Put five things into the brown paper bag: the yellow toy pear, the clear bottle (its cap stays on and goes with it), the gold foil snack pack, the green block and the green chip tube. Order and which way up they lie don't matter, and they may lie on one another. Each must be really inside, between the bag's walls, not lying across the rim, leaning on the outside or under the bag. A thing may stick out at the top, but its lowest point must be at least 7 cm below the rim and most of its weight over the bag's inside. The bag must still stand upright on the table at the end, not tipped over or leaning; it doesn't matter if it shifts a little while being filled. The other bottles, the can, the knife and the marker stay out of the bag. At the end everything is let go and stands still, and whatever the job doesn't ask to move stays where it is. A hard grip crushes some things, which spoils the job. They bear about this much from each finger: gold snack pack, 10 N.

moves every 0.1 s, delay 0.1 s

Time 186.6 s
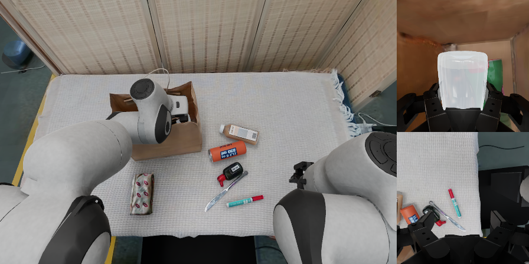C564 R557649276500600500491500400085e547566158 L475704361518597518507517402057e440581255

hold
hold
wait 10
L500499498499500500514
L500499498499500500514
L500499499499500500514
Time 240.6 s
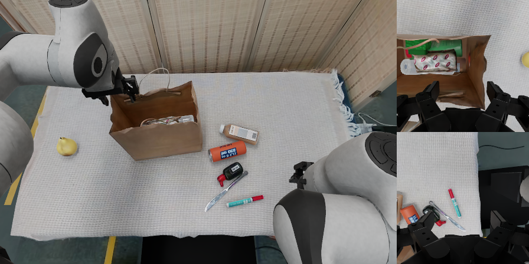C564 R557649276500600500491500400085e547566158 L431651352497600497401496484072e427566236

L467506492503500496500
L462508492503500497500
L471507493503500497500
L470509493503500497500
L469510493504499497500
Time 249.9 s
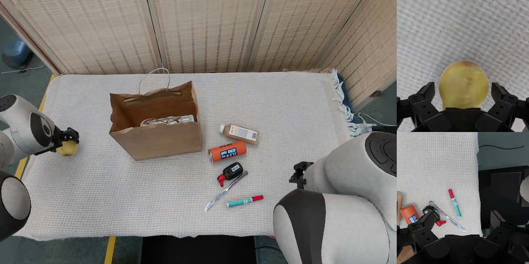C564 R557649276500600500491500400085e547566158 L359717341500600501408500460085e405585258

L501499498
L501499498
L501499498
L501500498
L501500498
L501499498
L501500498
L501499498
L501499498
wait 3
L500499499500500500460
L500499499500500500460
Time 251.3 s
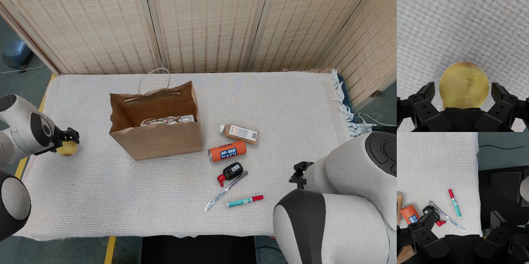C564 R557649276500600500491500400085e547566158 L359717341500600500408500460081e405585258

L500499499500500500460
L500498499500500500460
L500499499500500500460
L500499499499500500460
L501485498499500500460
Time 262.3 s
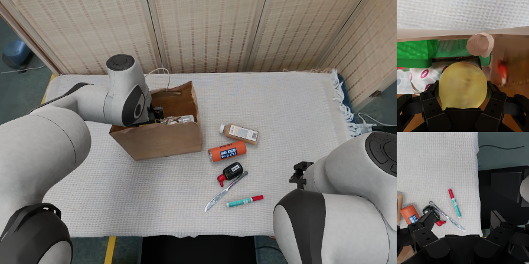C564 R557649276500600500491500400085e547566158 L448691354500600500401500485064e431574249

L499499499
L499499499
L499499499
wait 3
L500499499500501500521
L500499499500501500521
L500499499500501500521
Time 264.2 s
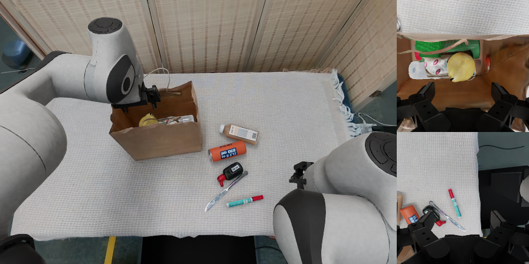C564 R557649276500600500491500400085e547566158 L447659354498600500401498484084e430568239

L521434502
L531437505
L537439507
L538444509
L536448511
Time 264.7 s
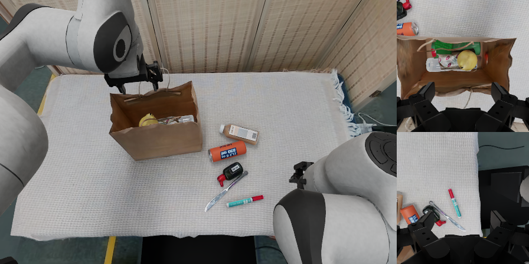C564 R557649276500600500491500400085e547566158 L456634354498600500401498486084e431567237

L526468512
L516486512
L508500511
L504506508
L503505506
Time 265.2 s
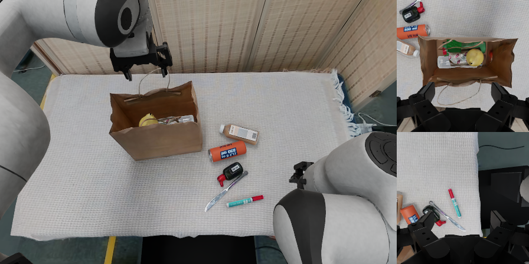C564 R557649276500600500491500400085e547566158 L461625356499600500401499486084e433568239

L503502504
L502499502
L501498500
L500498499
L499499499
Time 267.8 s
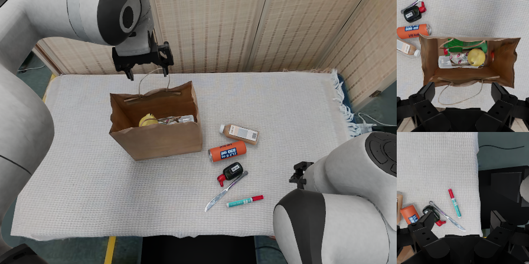C564 R557649276500600500491500400085e547566158 L462626357499600500401499486084e433569241

hold
hold
hold
hold
hold
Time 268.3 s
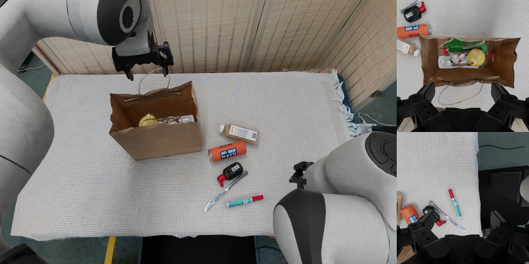C564 R557649276500600500491500400085e547566158 L462626357499600500401499485084e433569241

hold
hold
hold
hold
hold
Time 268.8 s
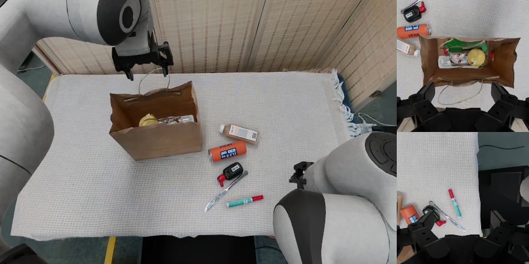C564 R557649276500600500491500400085e547566158 L462626357499600500401499485084e433569241

done
